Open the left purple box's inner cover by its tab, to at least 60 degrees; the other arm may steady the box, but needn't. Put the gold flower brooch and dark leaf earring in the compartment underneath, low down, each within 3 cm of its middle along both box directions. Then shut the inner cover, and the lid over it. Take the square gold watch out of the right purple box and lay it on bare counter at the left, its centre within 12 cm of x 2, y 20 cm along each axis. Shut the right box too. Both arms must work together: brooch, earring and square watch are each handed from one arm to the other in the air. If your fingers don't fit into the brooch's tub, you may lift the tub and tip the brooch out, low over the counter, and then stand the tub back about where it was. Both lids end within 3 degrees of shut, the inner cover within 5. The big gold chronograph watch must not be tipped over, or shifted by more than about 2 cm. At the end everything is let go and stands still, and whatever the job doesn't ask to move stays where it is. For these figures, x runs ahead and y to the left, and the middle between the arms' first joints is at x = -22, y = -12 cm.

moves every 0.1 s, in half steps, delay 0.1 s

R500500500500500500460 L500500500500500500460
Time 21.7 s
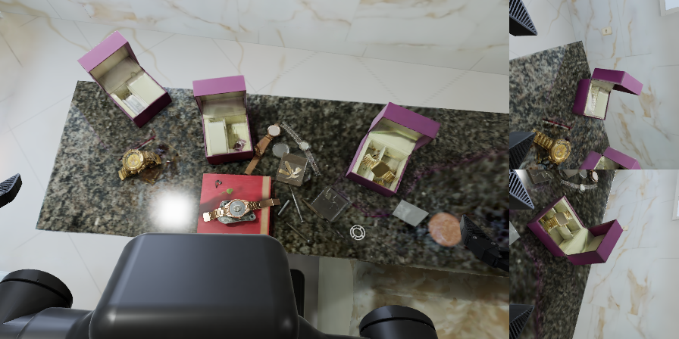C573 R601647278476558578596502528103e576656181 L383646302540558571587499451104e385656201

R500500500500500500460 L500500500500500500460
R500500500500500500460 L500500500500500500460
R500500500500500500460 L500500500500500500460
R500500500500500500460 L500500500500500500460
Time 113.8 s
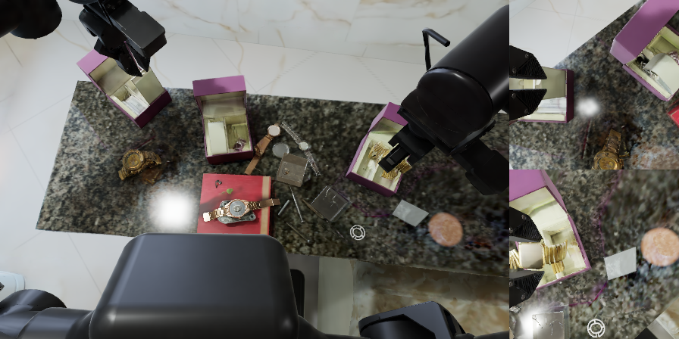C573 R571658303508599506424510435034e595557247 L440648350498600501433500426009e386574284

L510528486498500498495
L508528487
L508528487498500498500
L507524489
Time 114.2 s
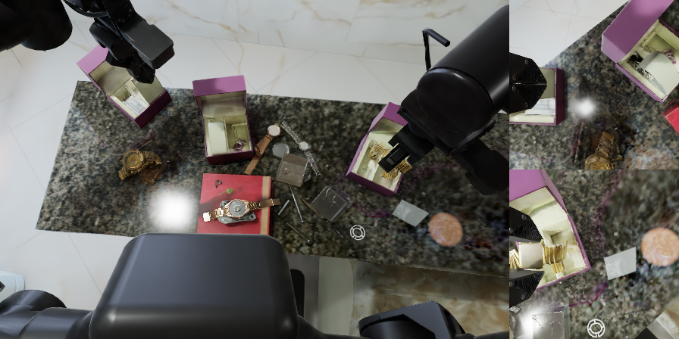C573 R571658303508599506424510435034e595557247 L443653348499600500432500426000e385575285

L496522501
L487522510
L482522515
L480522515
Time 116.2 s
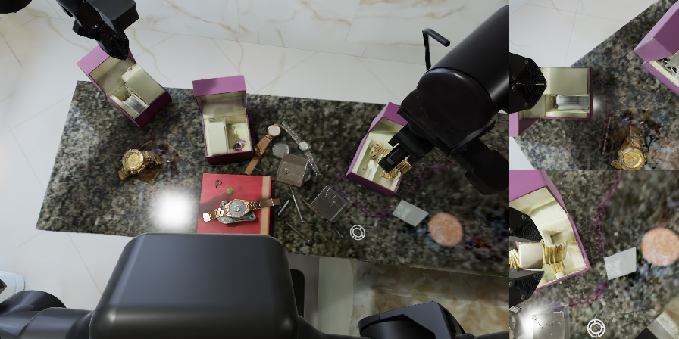C573 R571658303508599506424510435034e595557247 L430643358499600499432499426000e387576286

hold
hold
hold
hold
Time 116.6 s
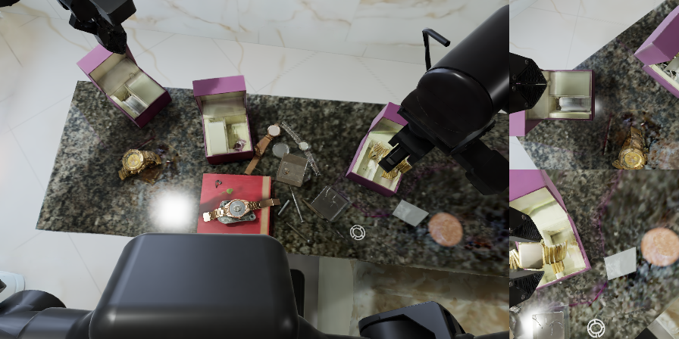C573 R571658303508599506424510435034e595557247 L430641359500600500432500426000e387575286

hold
L497500505e503502504
L486498518e507508509
L470500534500500498500e512518515
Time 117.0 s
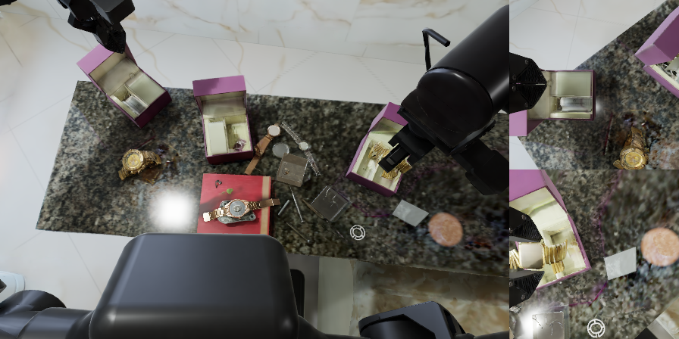C573 R571658303508599506424510435034e595557247 L430641360500600500432500426000e387575286

L454506545e515526520
L440512547e517530522
L435518541e519534524
L432522533e517534520
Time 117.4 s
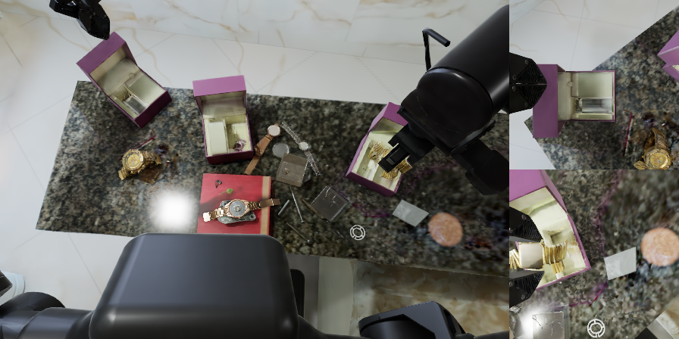C573 R571658303508599506424510435034e595557247 L420641368501600500432501427000e390580290

L436524523e515532518
L447522513e512526513
L467518507e507518507
L486510502e503508504
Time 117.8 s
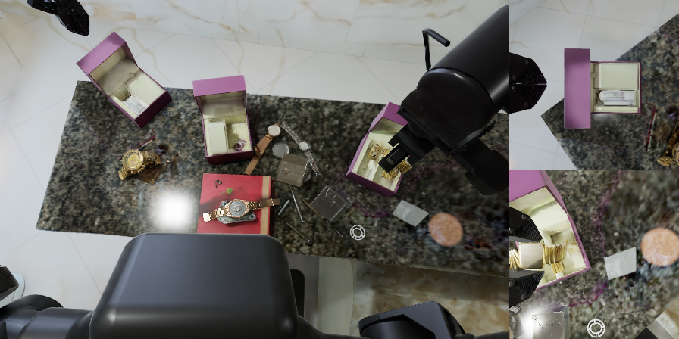C573 R571658303508599506424510435034e595557247 L408644373501600500432501427000e393585293

L498506500
hold
hold
hold
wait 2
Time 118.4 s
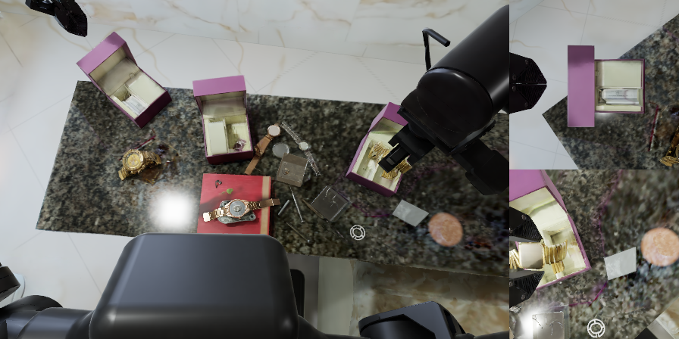C573 R571658303508599506424510435034e595557247 L407645373501600500432500426000e394586294

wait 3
L503510495
L507522493
L505526489
L503524490
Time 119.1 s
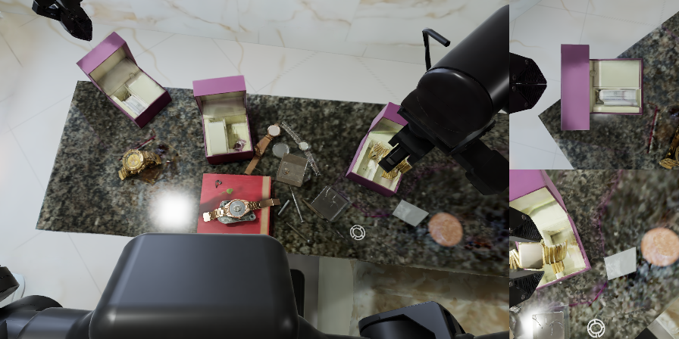C573 R571658303508599506424510435034e595557247 L409648372500600500432500427000e392586293

L503524490
L505524489
L503518492e493490493
L509506489e493482491
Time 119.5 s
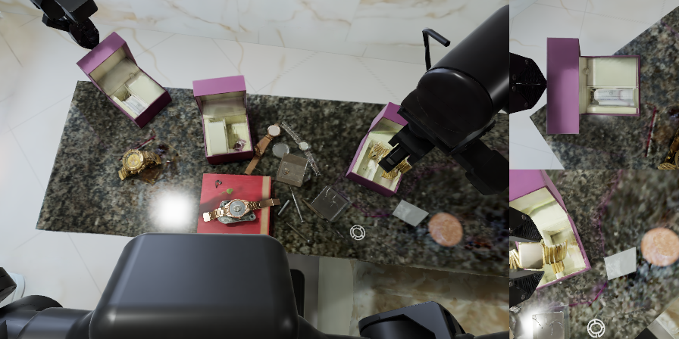C573 R571658303508599506424510435034e595557247 L410653370501600500432500426000e389586291

L512496484
L522494481
L517498479
L519498479
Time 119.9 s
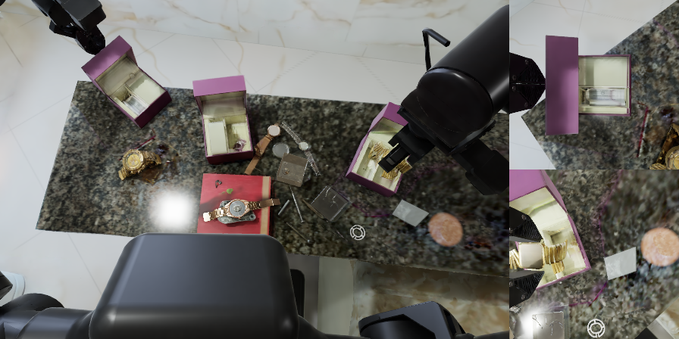C573 R571658303508599506424510435034e595557247 L414654367500600499432500426000e387584289

L519498479
L518498481
L516502482
L516506482
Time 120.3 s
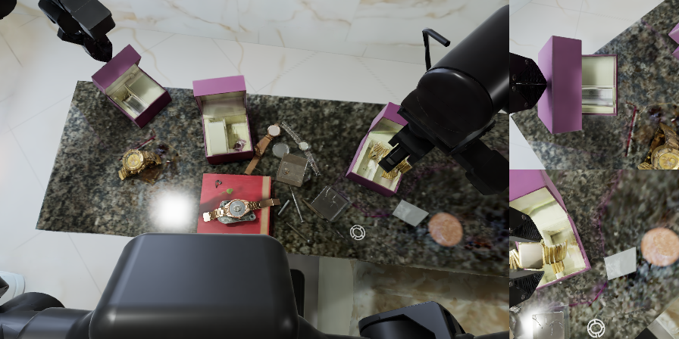C573 R571658303508599506424510435034e595557247 L418654363500600500432500426000e384582287

L518508481
L518508481
L518508481
L518508481
